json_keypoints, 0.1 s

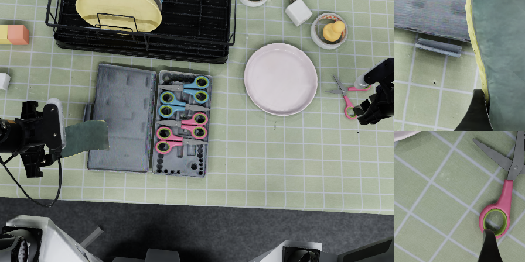R 373 -438 61, 11 12 -99, 62 -78 -2, 46. L 218 244 92, 7 -36 -93, -98 -20 1, 53. Camera 144 17 864, 16 -7 -98, 8 -99 9
{"right": {"points": [359.3, -451.5, 179.6, 352.4, -411.8, 61.8, 393.8, -463.5, 60.6]}, "left": {"points": [210.5, 286.6, 203.8, 182.7, 236.6, 92.2, 254.1, 251.2, 91.7]}}

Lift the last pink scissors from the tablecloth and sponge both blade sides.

{"right": {"points": [349.4, -446.6, 161.3, 343.4, -406.4, 43.5, 385.0, -459.2, 42.5]}, "left": {"points": [210.9, 286.6, 203.9, 202.5, 240.8, 92.1, 234.7, 247.4, 91.8]}}
